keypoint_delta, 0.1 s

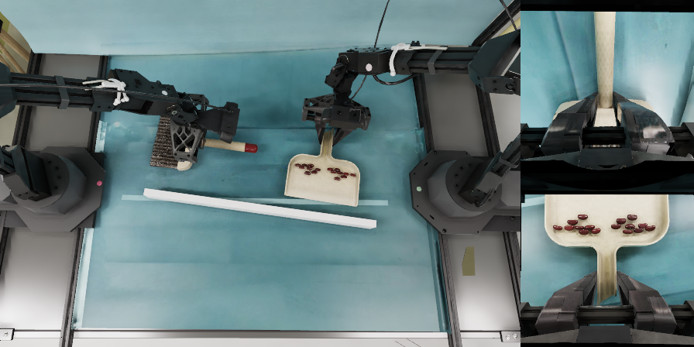R 185 761 281, -8 83 -55, -99 1 15, 25. L -124 766 281, 16 99 -3, -14 0 -99, 18. Camera 795, 3 97 25, 100 -3 0

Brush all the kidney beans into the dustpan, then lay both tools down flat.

R498506497475502506525501497 L509502505504500517499500481
